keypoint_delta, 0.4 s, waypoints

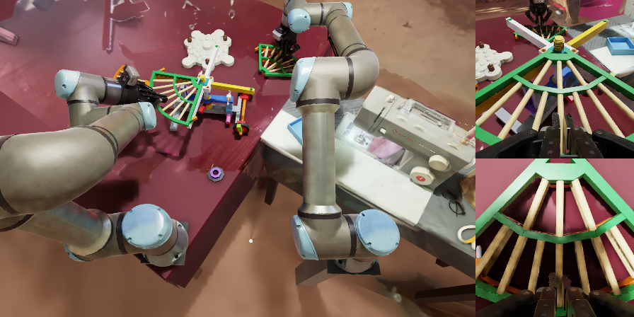R 201 951 1033, -2 100 -3, -69 0 73, 8. L -266 782 650, 62 67 40, 52 3 -85, 8. Camera 975, -1 88 47, 100 1 0

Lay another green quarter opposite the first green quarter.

R500439501495501506506500494 L500500500496500506504500494
